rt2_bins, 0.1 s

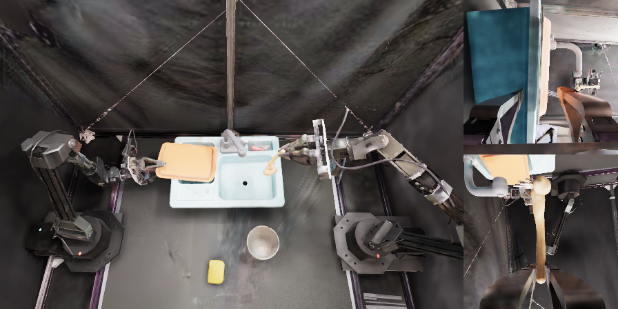R 149 -132 412, 3 91 -41, -99 7 8, 8. L 233 230 115, 16 -99 4, 5 5 100, 45. Camera -174 3 1055, 44 -1 -90, 1 -100 1

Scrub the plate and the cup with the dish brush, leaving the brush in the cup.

0 128 128 128 128 128 128 255 128 128 128 128 128 128 84
